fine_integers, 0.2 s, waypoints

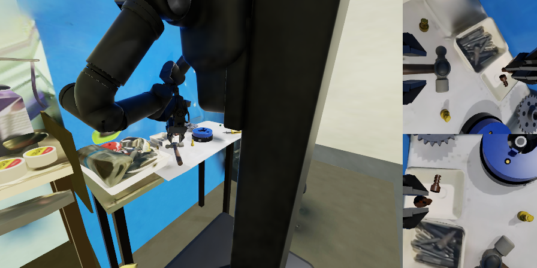R 383 -99 70, 2 -1 -100, -12 99 -1, 18. L 220 15 69, 44 -24 -86, -57 -82 -6, 35. Camera -402 537 393, 62 -70 -35, -75 -66 0
38255,-9941,6983,-1866,31154,-129,1768,22017,1461,6859,27997,-8916,7779,3489

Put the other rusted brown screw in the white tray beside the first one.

38266,-9757,6984,-1169,31412,81,0,22022,1458,6859,27998,-8919,7772,3554
